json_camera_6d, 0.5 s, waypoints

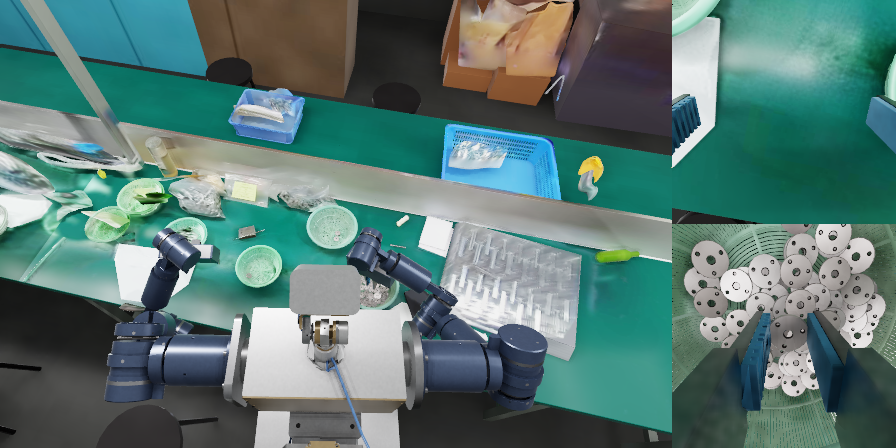R 123 210 1321, 8 57 81, 84 40 -36, 20. L -448 126 1281, 0 28 96, 100 1 0, 92. Camera 1285, 1 -53 -85
{"right": {"position": [0.123, 0.210, 1.321], "rotation": [0.539, -0.711, 0.451, 0.839, 0.405, -0.364], "gripper": 0.020}, "left": {"position": [-0.448, 0.126, 1.281], "rotation": [0.014, -0.959, 0.283, 1.000, 0.014, -0.002], "gripper": 0.092}}

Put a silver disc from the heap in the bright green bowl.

{"right": {"position": [0.109, 0.186, 1.288], "rotation": [0.323, -0.795, 0.513, 0.944, 0.228, -0.240], "gripper": 0.018}, "left": {"position": [-0.447, 0.126, 1.281], "rotation": [0.015, -0.959, 0.282, 1.000, 0.015, -0.001], "gripper": 0.092}}
